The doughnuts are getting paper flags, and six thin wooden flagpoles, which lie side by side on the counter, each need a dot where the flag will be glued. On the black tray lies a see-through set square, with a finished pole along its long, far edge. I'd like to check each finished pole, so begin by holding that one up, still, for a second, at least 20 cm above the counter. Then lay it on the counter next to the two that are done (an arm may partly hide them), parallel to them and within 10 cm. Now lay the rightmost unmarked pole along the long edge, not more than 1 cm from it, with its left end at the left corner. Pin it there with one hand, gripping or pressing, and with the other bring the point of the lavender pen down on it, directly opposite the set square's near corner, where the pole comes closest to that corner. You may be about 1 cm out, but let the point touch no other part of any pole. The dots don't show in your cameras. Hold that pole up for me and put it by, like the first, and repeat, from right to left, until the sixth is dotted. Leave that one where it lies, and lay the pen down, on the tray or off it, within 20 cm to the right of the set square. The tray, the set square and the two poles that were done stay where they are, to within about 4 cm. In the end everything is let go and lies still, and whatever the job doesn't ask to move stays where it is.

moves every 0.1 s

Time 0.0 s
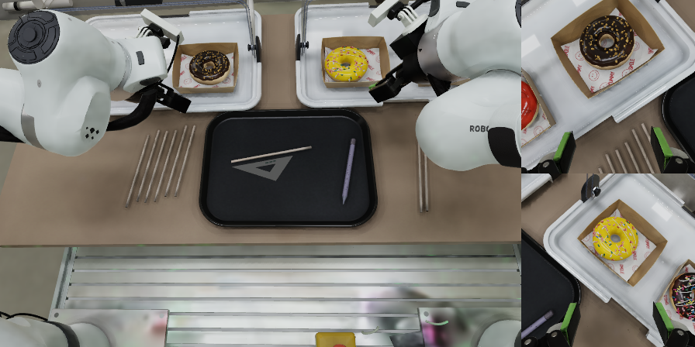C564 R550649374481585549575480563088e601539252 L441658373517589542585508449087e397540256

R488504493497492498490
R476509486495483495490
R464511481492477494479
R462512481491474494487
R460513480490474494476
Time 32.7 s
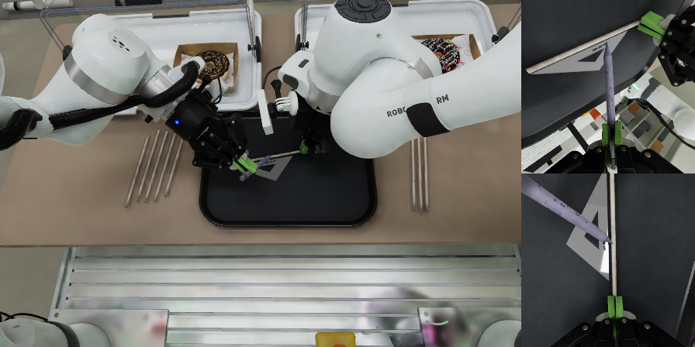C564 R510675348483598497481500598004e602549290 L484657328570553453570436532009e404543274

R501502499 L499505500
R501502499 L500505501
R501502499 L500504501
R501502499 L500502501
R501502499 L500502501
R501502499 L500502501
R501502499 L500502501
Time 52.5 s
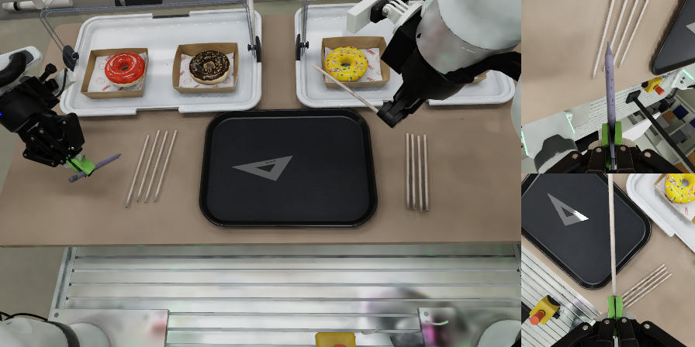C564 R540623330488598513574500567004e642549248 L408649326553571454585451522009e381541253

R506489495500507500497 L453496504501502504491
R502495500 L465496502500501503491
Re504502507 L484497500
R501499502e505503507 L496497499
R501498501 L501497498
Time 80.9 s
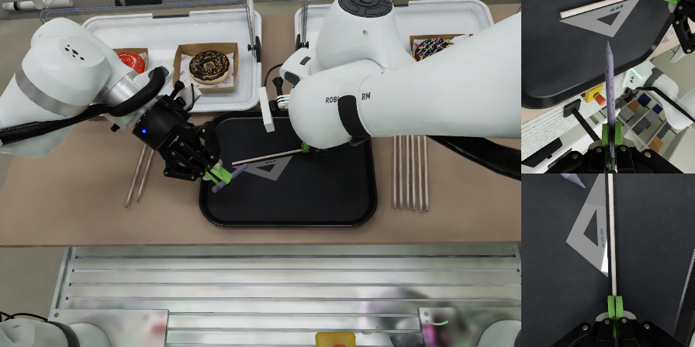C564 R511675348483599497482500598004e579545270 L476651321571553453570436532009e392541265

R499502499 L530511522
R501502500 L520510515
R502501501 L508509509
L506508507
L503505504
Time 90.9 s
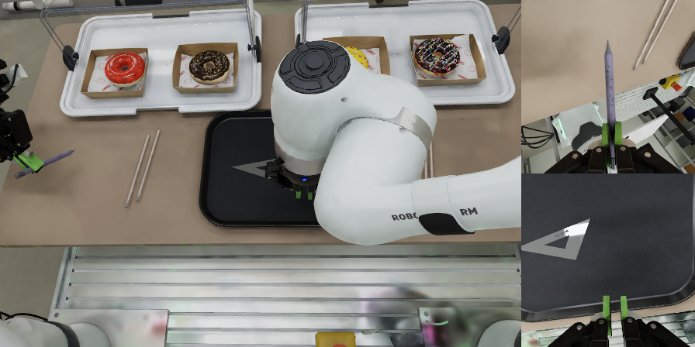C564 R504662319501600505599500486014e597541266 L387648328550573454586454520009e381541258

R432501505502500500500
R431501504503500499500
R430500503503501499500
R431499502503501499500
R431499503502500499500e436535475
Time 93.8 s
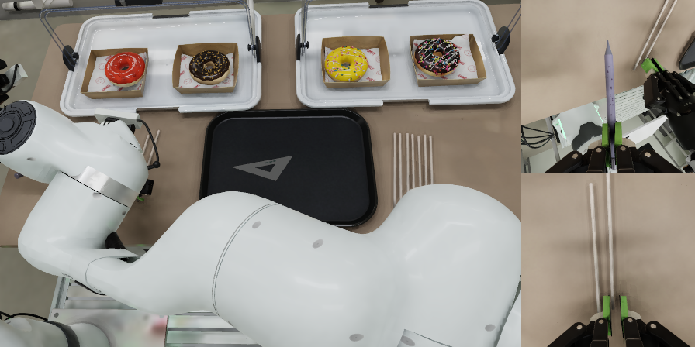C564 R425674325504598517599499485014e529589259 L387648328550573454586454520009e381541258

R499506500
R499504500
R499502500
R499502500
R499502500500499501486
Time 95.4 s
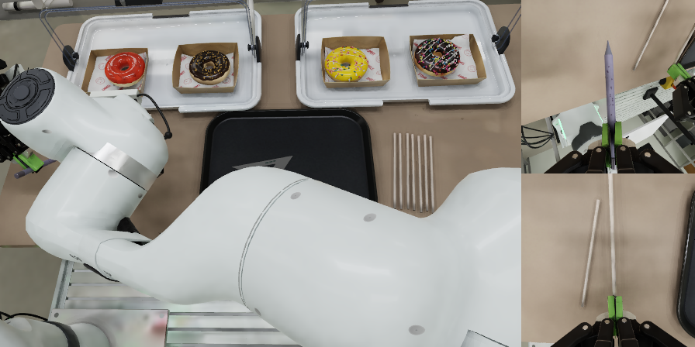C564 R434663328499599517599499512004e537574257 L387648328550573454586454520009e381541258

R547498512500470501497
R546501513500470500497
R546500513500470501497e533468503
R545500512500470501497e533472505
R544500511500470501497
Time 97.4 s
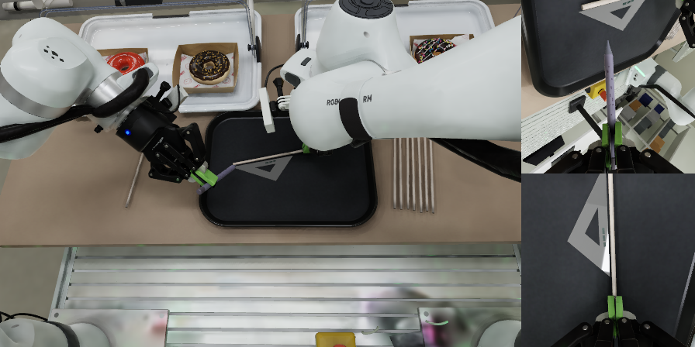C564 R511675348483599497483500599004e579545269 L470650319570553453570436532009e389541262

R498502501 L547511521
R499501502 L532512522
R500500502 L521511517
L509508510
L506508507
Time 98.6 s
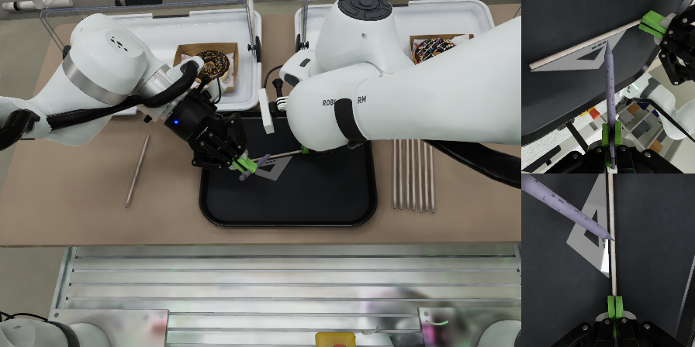C564 R511675348483599497483500598004e578545269 L484656327571553453570436532009e404543273

L500507499
L500506500
L500503501
L500502500
L500502500
L500502500
L500502500
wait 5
L495490493
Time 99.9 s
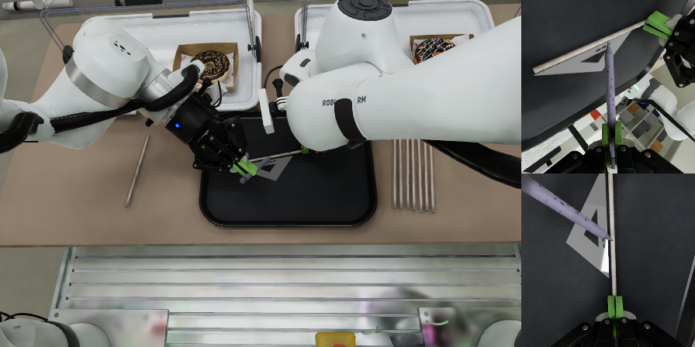C564 R511675348483599497483500598004e579545269 L484658327571553453569436532009e403543272

L489478486
R505485499500503500497 L469472475
R510471497499506500497 L453475470500500501491
R518458491499514500497 L439488482501501504491
R517471491500514500497 L464493495501501503491
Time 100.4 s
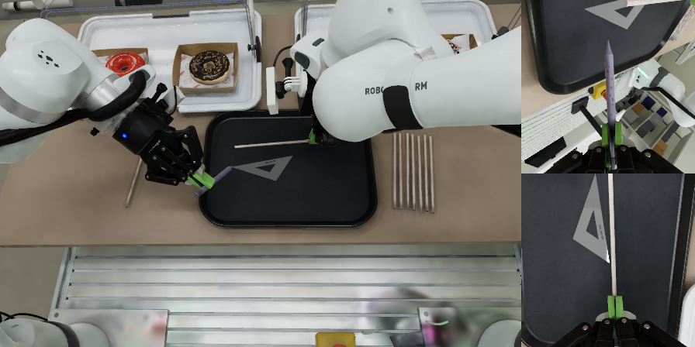C564 R515663347483598499497501600004e595542269 L464649318569556455571437531009e385540258

R518471487501517500497 L462497505500502503491
R512481491501514500497 L479500501500502502491
R521465487501518500497 L458495505501501502491
R530457481499527500497 L446495503501502504491
R534446477501530499497e571512472 L431495505501502505491
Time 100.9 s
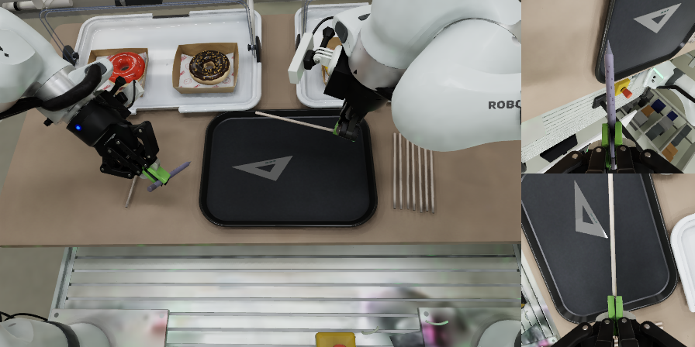C564 R526644340483598506537501593004e622542262 L442649321564562454576442529009e381541254

R535447476501530499497e563516471 L433494505501503504491
R530456479501528499497 L437496505501503505491
R526458480500526500497 L436497506501503505491
R520469485500519500497 L434496506502502505491
R514478489500513500497e523513499 L435496505501502505491
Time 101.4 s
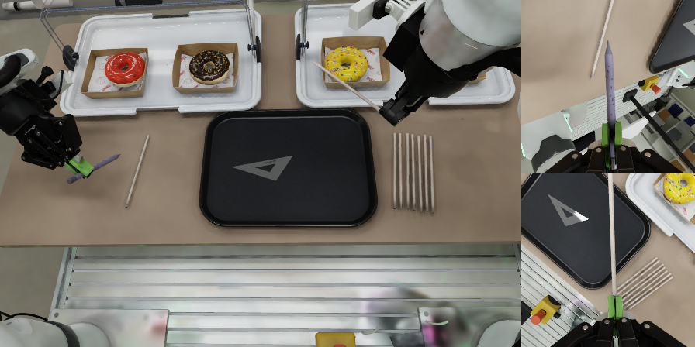C564 R540622331488598513574500567004e643549248 L407649325556569455582449524009e380541254

R505492495500506499497e518510514 L437497505501502505491
R500499498 L438497506501503505491
R499502500 L452497504501502503491
L466496502500501502491
Re506504508 L485498500
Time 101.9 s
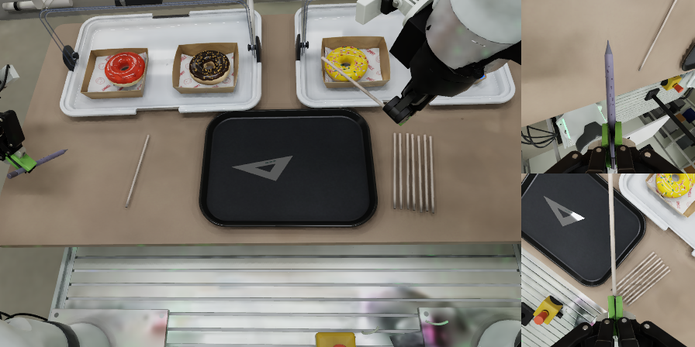C564 R541620330489598514576499565004e647552252 L382648328550574455586454521009e381541259

R499502499e506504509 L496498499
L501498498
L500498499
L499498499
L499498499
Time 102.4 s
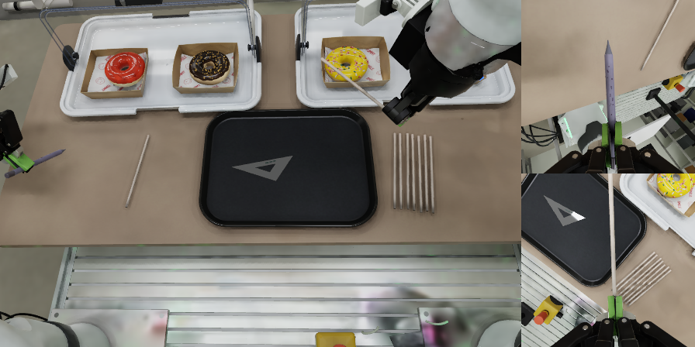C564 R541621330489598514576499565004e648552253 L382648328550574455587454521009e382541259

L500498499
hold
hold
hold
hold
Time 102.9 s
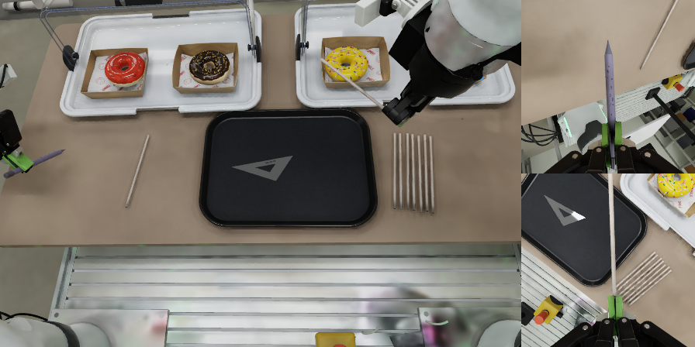C564 R541621330489598514576500565004e648552254 L382648328550574455586454521009e381541259

hold
hold
hold
hold
hold
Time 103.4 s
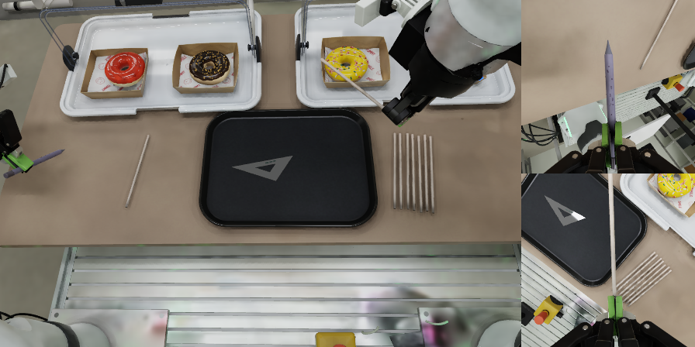C564 R541621330489598514576499565004e648552254 L382648328550574455586454521009e381541259

hold
hold
hold
hold
hold
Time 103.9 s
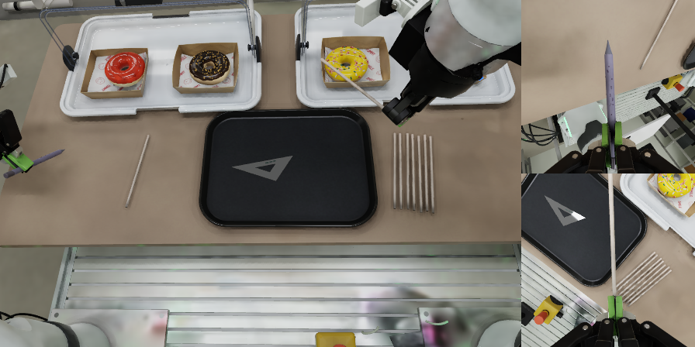C564 R541621330489598514576499565004e648553253 L382648328550574455586454521009e381541259

R511511495497509500497
R521522491495517499497
R532534485493523498497
R536538482493527498497e517513485
R538541481492529498497e519515485
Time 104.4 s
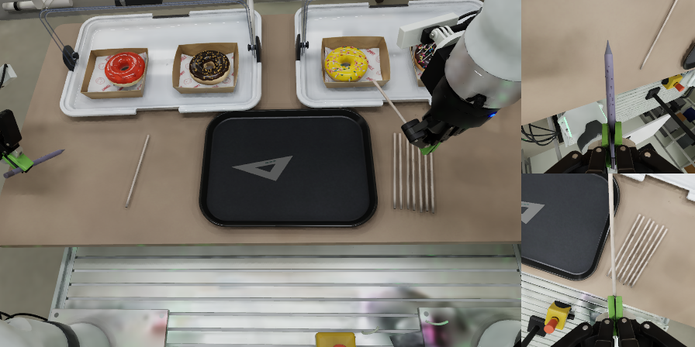C564 R555635323496600505596502530004e652555247 L382648328550574455586454521009e381541259

R538541482492529499497
R535544485492529498497
R532547486493529497497
R520550489495517499497e496498494
R513550495498506500497e497497505
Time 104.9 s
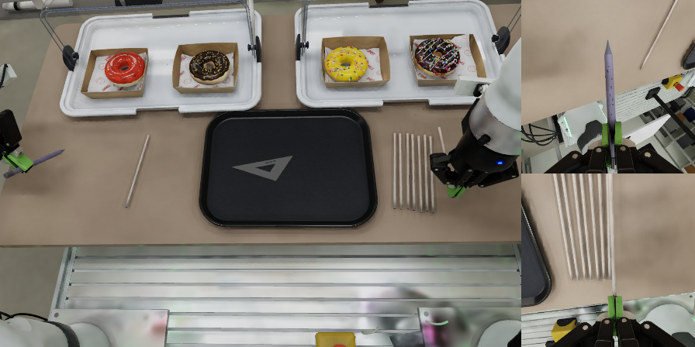C564 R571659315499600493599500486004e653557239 L382648328550574455586454521009e381541259

R504541499
R501532500
R499521502
R500518500
R500512500
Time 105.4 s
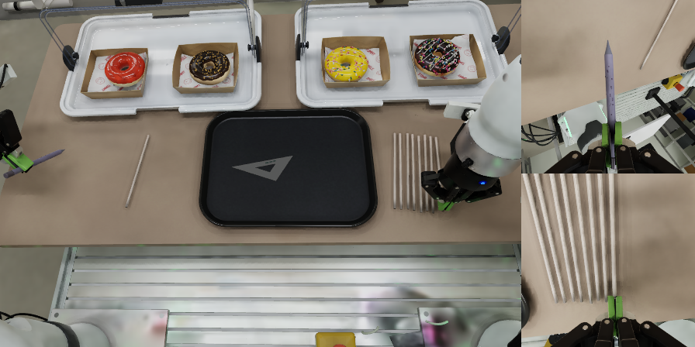C564 R572673315499600493599500485004e650554245 L382648328550574455586454521009e381541259

R501509500e500499506
R501505501500500500514e503502505
R500502500500500500511
R500500500500500500510
hold
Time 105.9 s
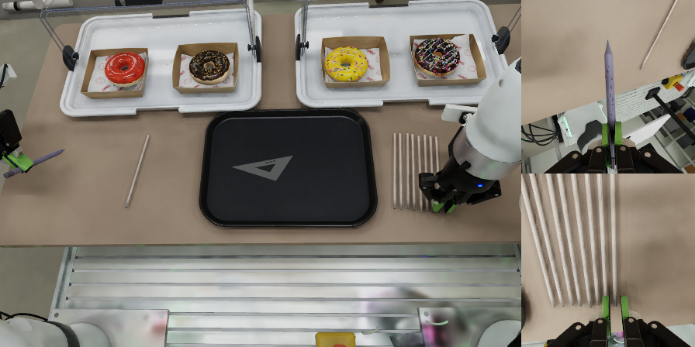C564 R572674315499600493599500486015e650554246 L382648328550574455586454521009e381541259

hold
hold
hold
R499484500
R497469500
R476462500501500500500
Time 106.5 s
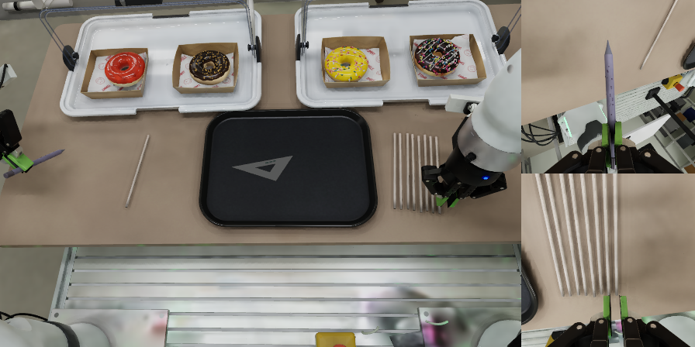C564 R570666316499600494599500486014e651555246 L382648328550574455586454521009e381541259

R457469499
R436486499501500499500e468476547
R432497502502501499500e453472550
R432504503503501500500
R433503502503500500500
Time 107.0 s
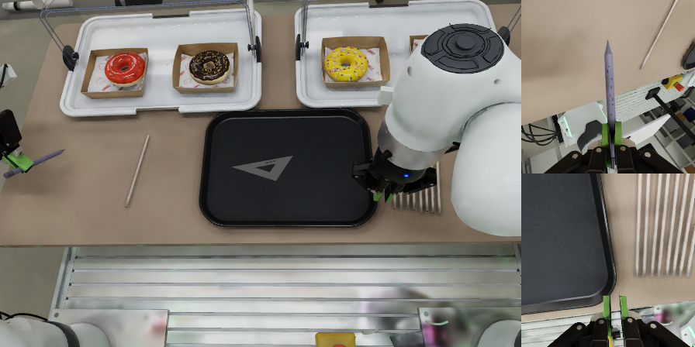C564 R538661316499600499599500486014e634546262 L382648328550574455586454521009e381541259

R433502503
R433502502502500499500
R433502503503501499500
R432502503503501500500
R432503503502500500500
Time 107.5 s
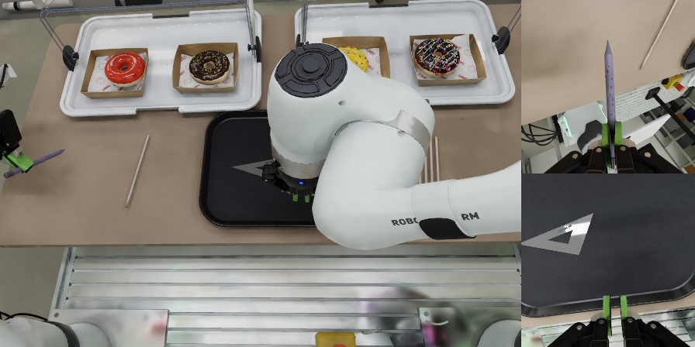C564 R502662317500600505599500486014e597541266 L382648328550574455586454521009e381541259

R433503504502500499500
R433502503503500499500
R433502502503500499500
R433502502502500500500e434528472
R433502503502500499500e435534473
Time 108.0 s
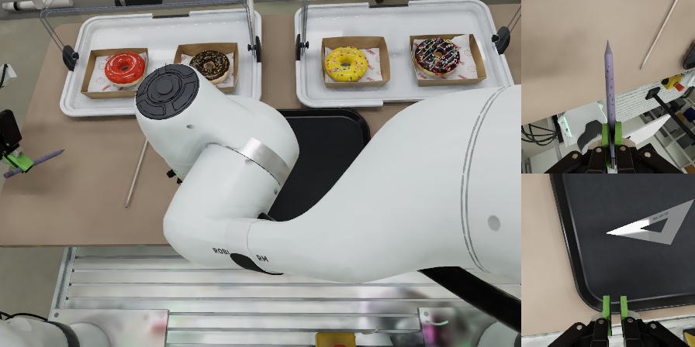C564 R467663318501599510599500486014e562551257 L382648328550574455586454521009e381541259

R431500503503500499500
R434502504503500499500
R434500506502500500500
R433501502502500499500
R440502501502500499500e458558509
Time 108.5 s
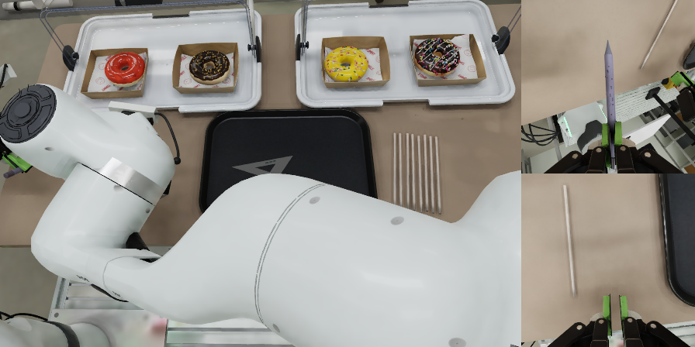C564 R433664320502599516599500486014e537573255 L382648328550574455586454521009e381541259

R449502502502500499500e466557515
R465499501
R476499502
R489500502
R495500499
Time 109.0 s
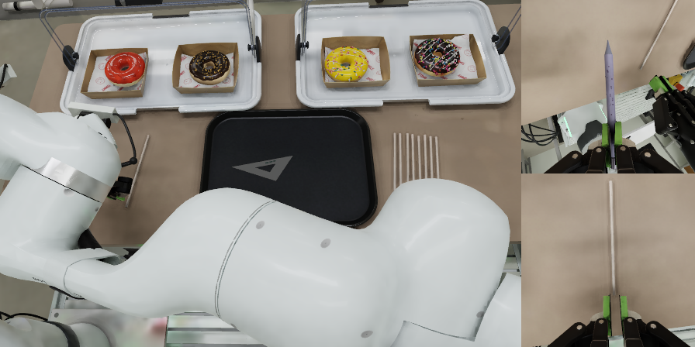C564 R419664321503598517599499486014e528592262 L382648328550574455586454521009e381541259

R499500498
hold
hold
hold
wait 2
R500512501
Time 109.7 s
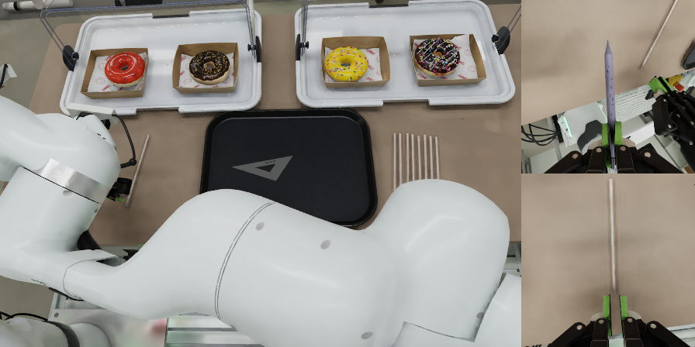C564 R419665320503599517599499486014e528592262 L382648328550574455586454521009e381541259

R500523503
R499526504
R499520502
R499510500
R500508500
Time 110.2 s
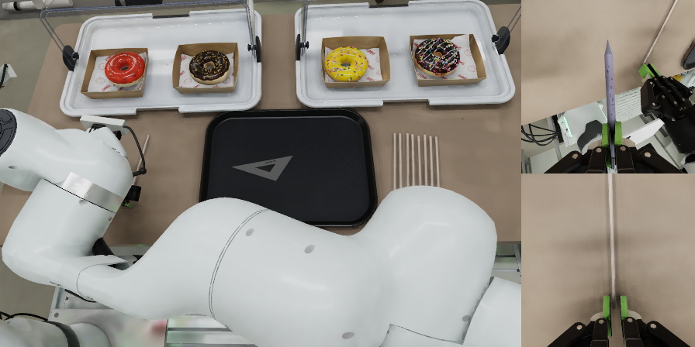C564 R419674322503599517599499486014e527595262 L382648328550574455586454521009e381541259

R499506500
R499504500
hold
R499501500
R499501500501500501486
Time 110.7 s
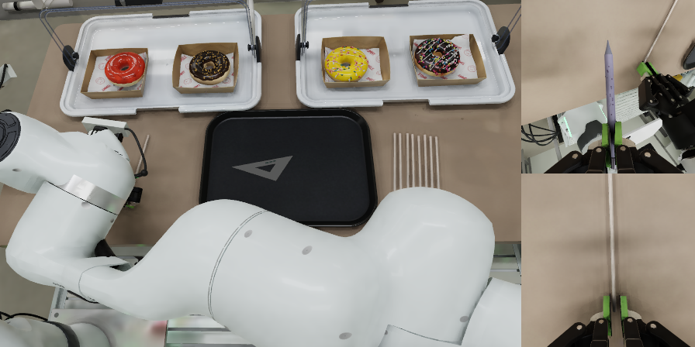C564 R419676322503598517599500486013e526595261 L382648328550574455586454521009e381541259

R499501500501500501486
R501500500500500500488
hold
hold
hold
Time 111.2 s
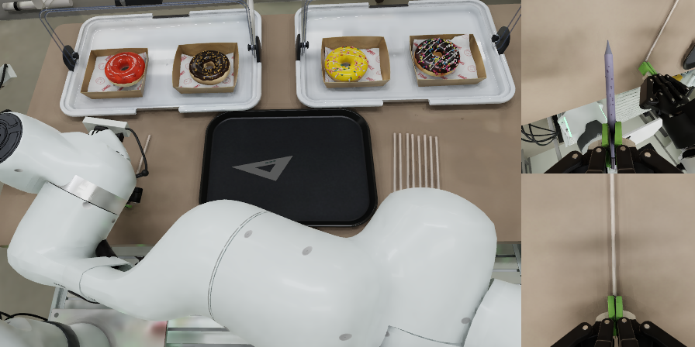C564 R419676322503598517599500486004e527593261 L382648328550574455586454521009e381541259

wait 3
R502485501
R504470502
R523465506500487499497
R539473510500473499497
R551491513500469500497
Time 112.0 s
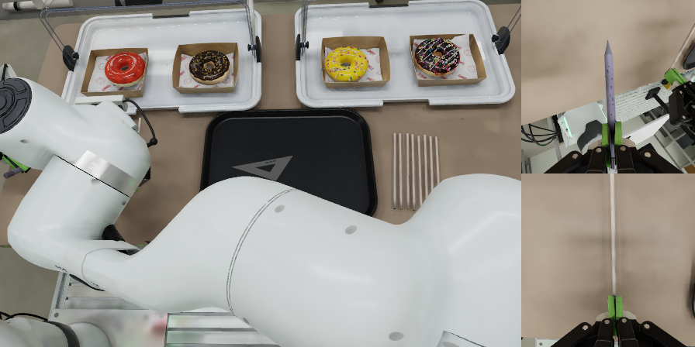C564 R429663325499598517599499512004e534579258 L382648328550574455586454521009e381541259

R552499513500470501497
R551502514500470500497
R550502514500470500497e534464501
R549500512499470501497e535468504
R549501512499470501497
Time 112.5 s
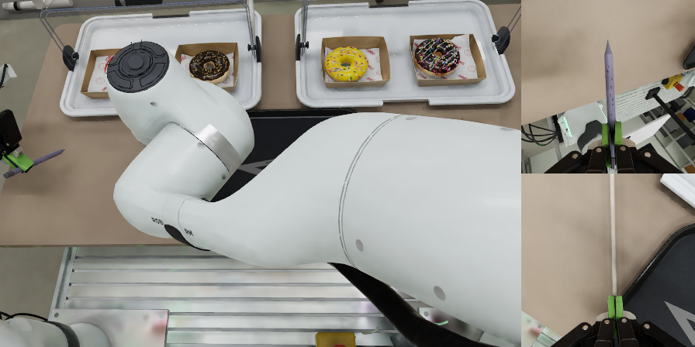C564 R455663333489599513576499565004e552557258 L382648328550574455586454521009e381541259

R550501512499470501497 L515501498499500499491
R550500513500469500497 L531501497499499497491
R549500513500469500497 L550502495499499495491
R548501512500470500497 L556502495499498495491
R548501513499470501497 L561502494498498495491
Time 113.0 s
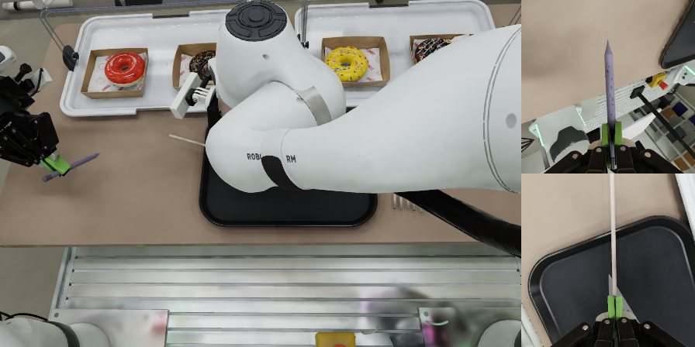C564 R481663340484599505527499596004e571547265 L403648325556569453583449523009e380541255

R548500512499470501497 L561503495499498495491
R548501512499470500497 L561503495499498495491
R548501511499469500497 L562502494498497495491
R545510512499482500497 L562502494498497495491
R542518511499495500497 L562503495499498494491
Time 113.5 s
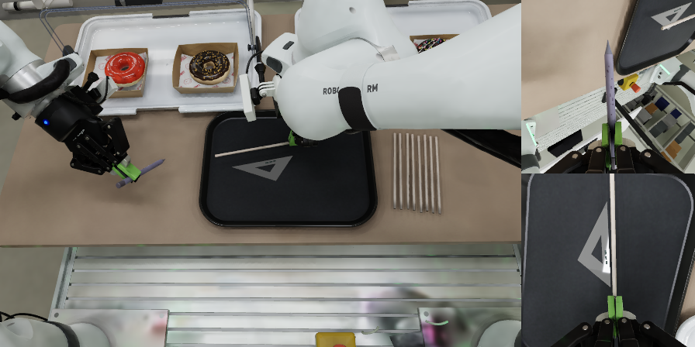C564 R506666348484599496483501599004e582544269 L436648321564561453576442528009e381541254

R524524504 L562503495499498494491
R509522500 L561503495498498495491
R499517500 L561504497498498495491
R500513500e485504497 L562504498498498495491
R500506499 L556508509499498497491
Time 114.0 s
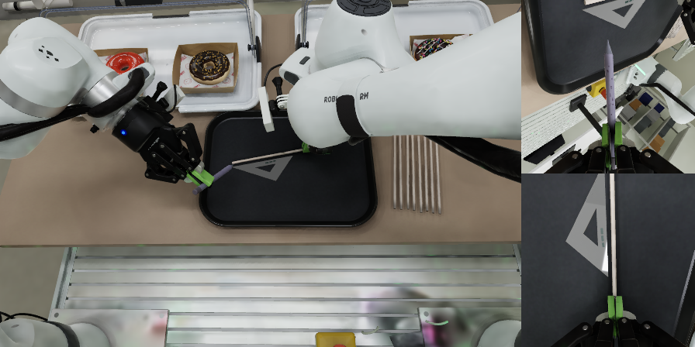C564 R511675348484599496482501598004e578545270 L469649319571553453570436532009e388541261

R499502499 L551511520
R500502500 L535513523
R501502500 L523512518
R500502499 L510509511
L507508507
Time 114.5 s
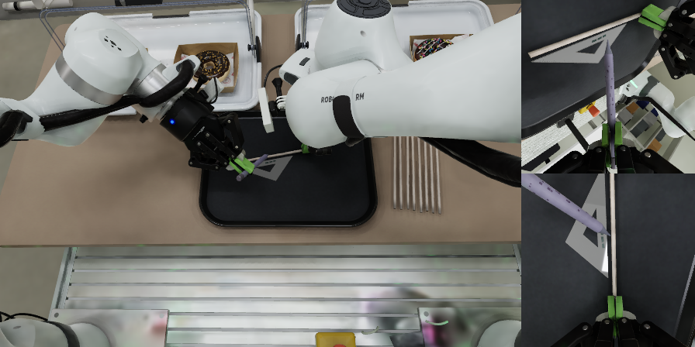C564 R511675348483599496482501598004e577545269 L483655327571553453569436533009e402542272

L504506503
L501503502
hold
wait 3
L500504500
L501508501
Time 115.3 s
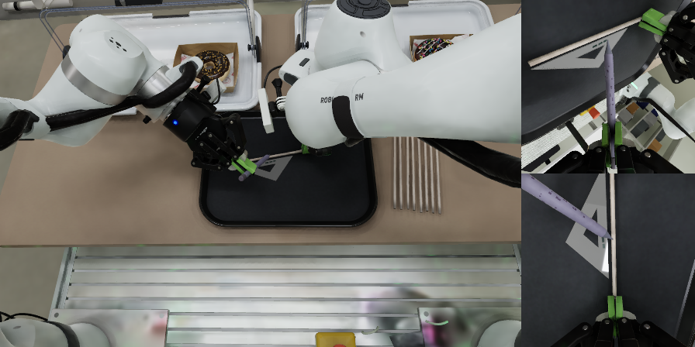C564 R511675348483599496482501598004e577545269 L484656327571553453569436533009e404543273

L501509501
L501507501
L501503501
L500502501
L500502501
L500502501
L500502501
L500502501
L500502501
L500502501
L500502501
L500502501
L500502501
L500502501
L500502501
L500502501
L500501501
L500501501
L500501501
L499494500
L499487499
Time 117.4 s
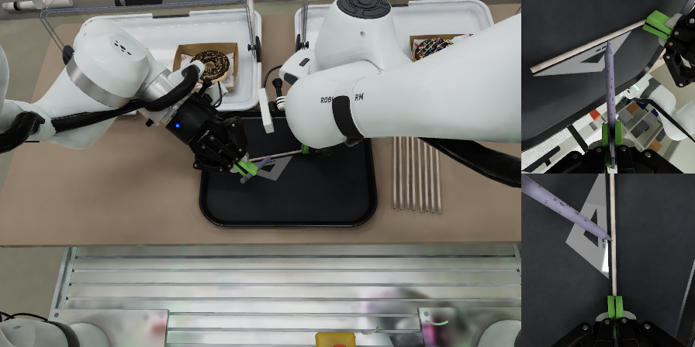C564 R511675348483599496482501598004e577545269 L484657327571553453569436533009e404543274

R500500499500500500514 L496483493
R500500499500500500511 L494484485
R500499500500500500511 L493489482
R500499503 L494490482
R504483503 L494490483
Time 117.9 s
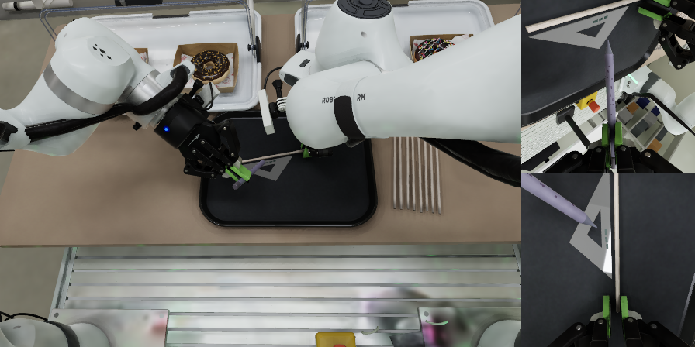C564 R511675348484599496482501598015e581545269 L481652321571553454569436533009e396541267

R508467503 L494490484
R527455498500507502500 L505495493507503504491
R546457496500514502500 L516499500513506508491
R562469494501518501508 L529501505518508512491
R563475495501521501508 L529503506520509513491
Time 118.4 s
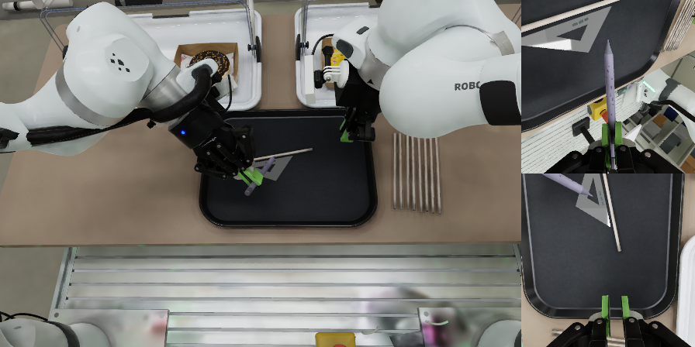C564 R532657346482598500504501600020e616542266 L488652320559571461579440512009e394540262

R563479495502523501512e576513472 L530503508521509514491
R562479494502523501506e569518463 L529504507521509514491
R564477494501522501511 L529504508521508514491
R566477496501523501506 L529503508521508514491
R561479496501522501512 L528504508522509514491
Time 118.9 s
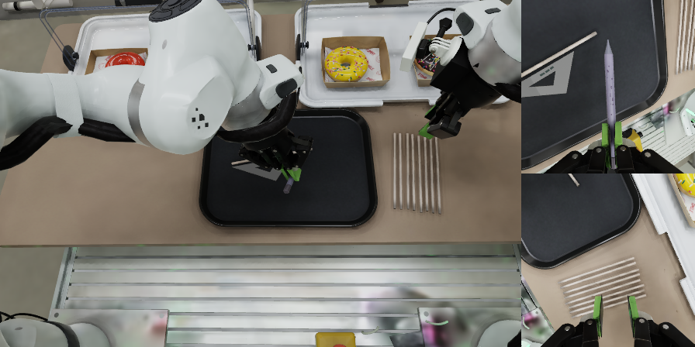C564 R566647343482598509546500589035e644551244 L505654324534593488590464476009e403541262

R558480494501521501507 L529504510522508514491
R545484496501516501508e520523463 L527509509522508514491
R533487498501511500500e515519474 L525513510522508514491
R513494499500505500500 L520523510518505511491
R504497502 L517530509513503508491
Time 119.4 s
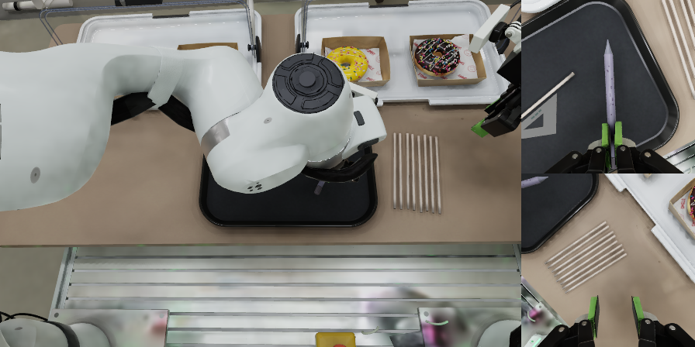C564 R583642340484598513564500577044e652559228 L518663328514597519589496455009e416544267

R500498502 L509530507506502504491
R500497502 L505524504
R500497502 L499514503
R500497502 L498510502
R500498501 L499505501
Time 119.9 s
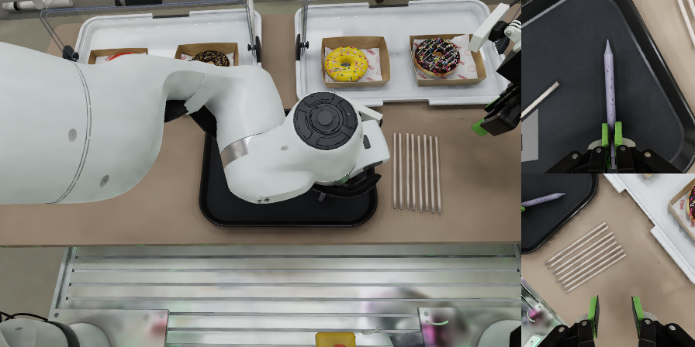C564 R583642341484598513564500577044e651559228 L520674329512597522589499454009e424547272

L499503501
L498500502501499500515
L498498502501499500515
L499498501501500501514
L499497501501500501506
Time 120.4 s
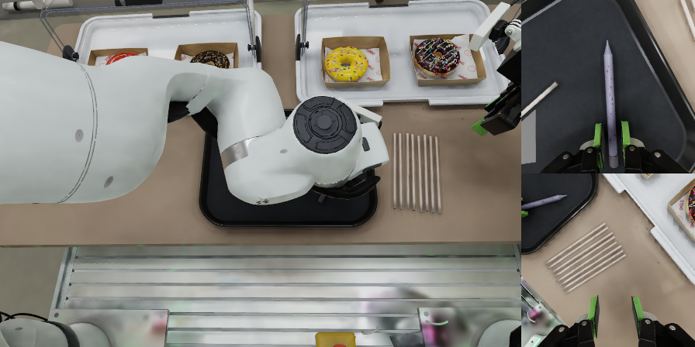C564 R583642341484598513564500577044e652559228 L520675329512597523589500454024e425548272

L499497501
L498498501
hold
hold
hold
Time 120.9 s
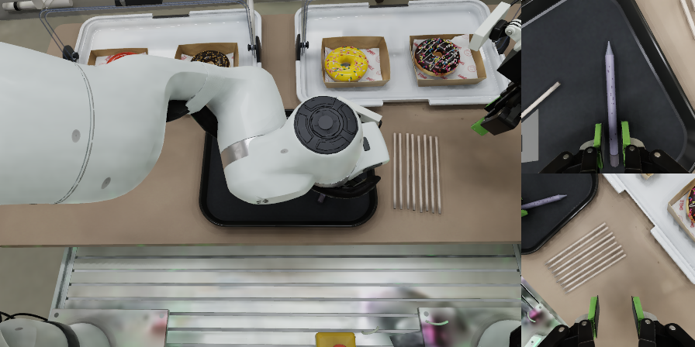C564 R583642341484598513564500577044e652559228 L520675329512597523589500454024e424547271

hold
hold
L499487500
L499474500
L493460497499500500507
L487458494499500500507
